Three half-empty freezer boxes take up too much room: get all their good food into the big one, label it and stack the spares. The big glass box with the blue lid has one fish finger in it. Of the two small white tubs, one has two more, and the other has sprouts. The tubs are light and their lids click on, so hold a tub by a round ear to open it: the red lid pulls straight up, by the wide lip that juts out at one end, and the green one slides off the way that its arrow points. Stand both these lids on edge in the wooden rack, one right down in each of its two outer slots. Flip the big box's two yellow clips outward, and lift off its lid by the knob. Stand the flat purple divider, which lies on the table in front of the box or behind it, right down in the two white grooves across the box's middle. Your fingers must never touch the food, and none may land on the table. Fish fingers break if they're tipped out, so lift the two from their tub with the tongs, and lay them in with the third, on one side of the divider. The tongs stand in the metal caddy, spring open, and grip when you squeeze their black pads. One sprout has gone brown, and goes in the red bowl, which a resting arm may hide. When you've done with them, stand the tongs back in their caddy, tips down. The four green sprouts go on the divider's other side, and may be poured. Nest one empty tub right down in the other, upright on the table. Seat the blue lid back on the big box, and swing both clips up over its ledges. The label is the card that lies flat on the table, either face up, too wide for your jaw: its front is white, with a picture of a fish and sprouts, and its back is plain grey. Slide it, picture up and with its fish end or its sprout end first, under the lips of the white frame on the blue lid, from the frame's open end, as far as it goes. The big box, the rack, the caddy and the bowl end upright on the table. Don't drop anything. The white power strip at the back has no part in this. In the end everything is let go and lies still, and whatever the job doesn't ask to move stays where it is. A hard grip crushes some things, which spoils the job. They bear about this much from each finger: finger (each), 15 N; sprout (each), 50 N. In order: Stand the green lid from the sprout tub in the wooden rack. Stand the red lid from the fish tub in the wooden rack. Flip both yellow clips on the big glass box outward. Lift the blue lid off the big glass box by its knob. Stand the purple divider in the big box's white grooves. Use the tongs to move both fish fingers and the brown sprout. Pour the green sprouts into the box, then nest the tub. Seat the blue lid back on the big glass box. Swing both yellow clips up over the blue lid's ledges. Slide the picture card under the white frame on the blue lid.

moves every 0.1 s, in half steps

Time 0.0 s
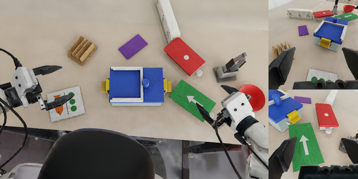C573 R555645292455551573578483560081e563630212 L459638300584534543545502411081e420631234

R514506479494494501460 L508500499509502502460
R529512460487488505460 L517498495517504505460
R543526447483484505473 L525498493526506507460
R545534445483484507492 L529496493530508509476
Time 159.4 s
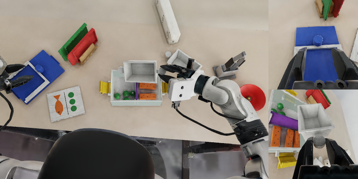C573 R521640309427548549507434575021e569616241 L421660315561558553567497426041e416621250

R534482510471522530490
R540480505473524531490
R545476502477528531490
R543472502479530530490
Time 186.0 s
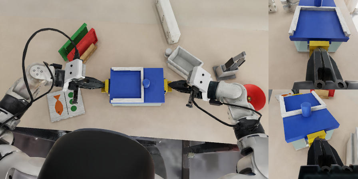C573 R528654303417548528531499595000e567619243 L482657302590544498500496400000e422624259

R489504494 L514494497
R493504493 L510496498
R493504493 L508496499
R503502493 L498494498
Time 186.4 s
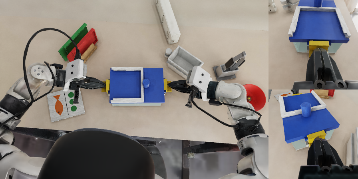C573 R528654303417548528531499595000e567619243 L482657302589545498500495400000e422624259

R515498495 L486490499
R528494495 L473486499
R537488501 L464486501
R529486505 L474490501
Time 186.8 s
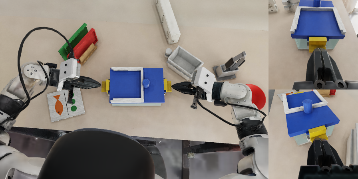C573 R532654301416548525529501596000e567619243 L478655302590544497499496400000e421622258

R527486505 L478488502
R525484505 L482488501
R523482506 L480490502
R524482508 L482490501
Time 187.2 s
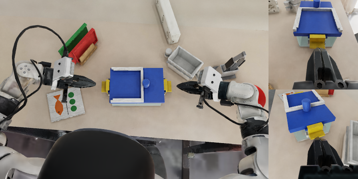C573 R535653301416548525529501596000e568619243 L475654302590544497499496400000e420621258

R521484506 L482492501
R521484506 L482492501
R521484506 L484492501
R518486507 L488492500
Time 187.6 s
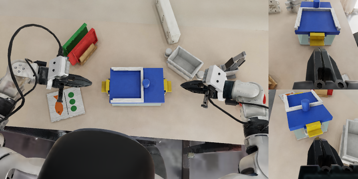C573 R538652301416548525529501596000e568618244 L472652302590544497499496400000e419620257

R513488506 L492496499
R507492505 L496498501
R505492505
R505492505
R505492505
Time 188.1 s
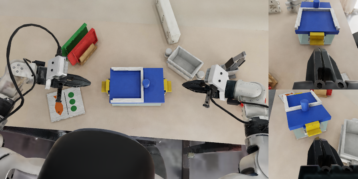C573 R538651302416548526530501596000e568618244 L472652302590544497499496400000e419620257

R505494505
R503496504
hold
hold
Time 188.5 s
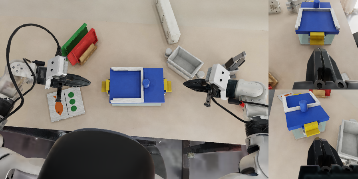C573 R539651302416548527530500595000e568618244 L472652302590544498499496400000e419621257

hold
Le509528494
Le523554490
Le537570489
L493498505e544566496
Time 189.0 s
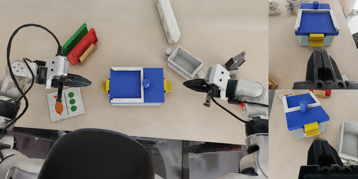C573 R539650302416548526530500595000e568618244 L472652302590543497498497400000e422628256

L494500501e555566498
L494504499
L494504499
L495504497
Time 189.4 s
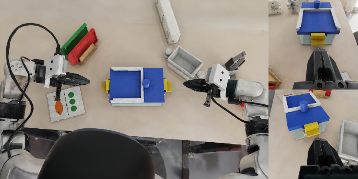C573 R539650302416548526530500595000e568618244 L471651302590544498499498400000e427633256

L503504495
L501504496
L502504498
hold
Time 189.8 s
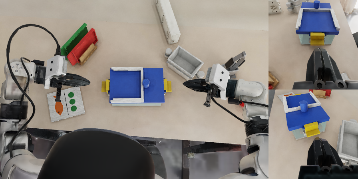C573 R539650302416548526530500595000e568618244 L471652302590544498499496400000e428635256

hold
hold
hold
L489502494501494504540
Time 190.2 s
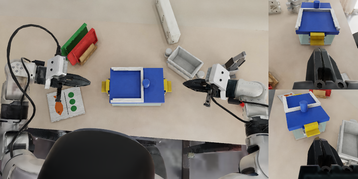C573 R539650302416548526530500595000e568618244 L471652302590544498499496400005e428635255

L477506488499486508540
L460508481497476517540
L452506480498470521540e451470442
L445506480496466523534e448460436
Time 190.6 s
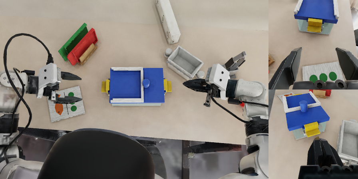C573 R539650302416548526530500595000e568618244 L463655298584554508514494401065e423633247

L449502477496466521519
L454500480497464519505
L452500482499466518500
L464498490501476514500
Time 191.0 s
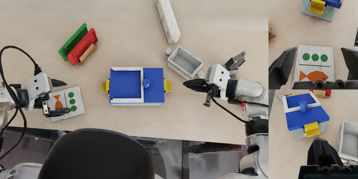C573 R539650302416548526530500595000e568618244 L455657293574564521533493406077e418628237

L468498494500480512500
L468502494500482512500
L468504490498482513500e491482473
L472502493500484510500e492484477
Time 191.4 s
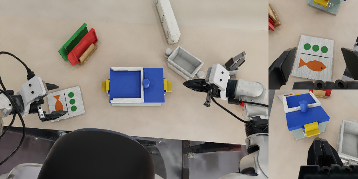C573 R539650302416548526530500595000e568618244 L450657291567569528543495410077e417627233

L481500495499488506500
L485500497499490504500
L483502495499490506500
L480504493497488507500
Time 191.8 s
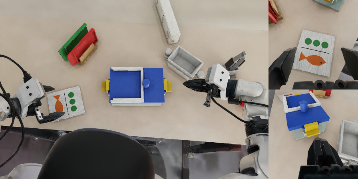C573 R539650302416548526530500595000e568618244 L447657290563572531547496412077e416625230

L479504494499488508500
L483504497499490506500
L489504498499494504500
L492502501
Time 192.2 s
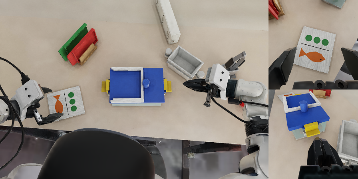C573 R539650302416548526530500595000e568618244 L446657289560573532551496414077e416625229

L492502499
L492502501
L492502501
L494502501
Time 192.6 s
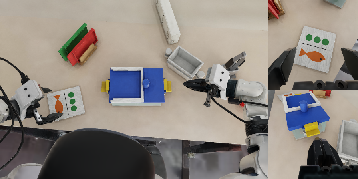C573 R539650302416548526530500595000e568618244 L446657289560573532551496414077e416625229

L494502501
L496502501
hold
hold
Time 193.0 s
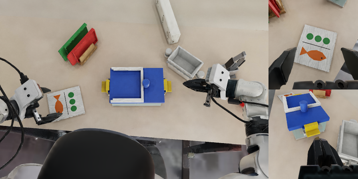C573 R539650302416548526530500595000e568618244 L445658289559574533552496414077e416625229

hold
hold
L513506504497504507476
L526514507495510515476
L545524512490518524487
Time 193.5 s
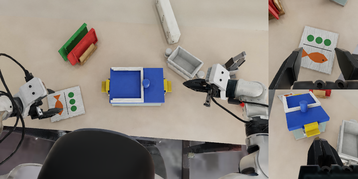C573 R539650302416548526530500595000e568618244 L447658291556577530549499413055e416624234

L555532510485522531500
L559536510482522534500
L558542504480522536500
L549544499480518534500
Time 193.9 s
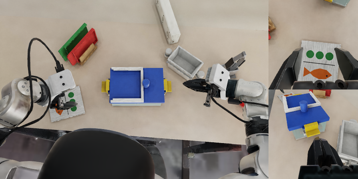C573 R539650302416548526530500595000e568618244 L458662296544588519535502406054e417621251

L540546495480516532500
L527544493482512526500
L517542495485508519500
L507540495492504512500
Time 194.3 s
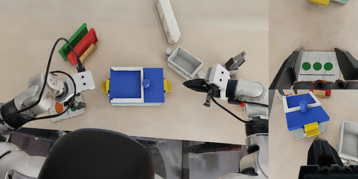C573 R539650302416548526530500595000e568618244 L463668295532594508528498404054e422621261

L506536499497502507500
L494522501
L486512501
L469506498502492500500
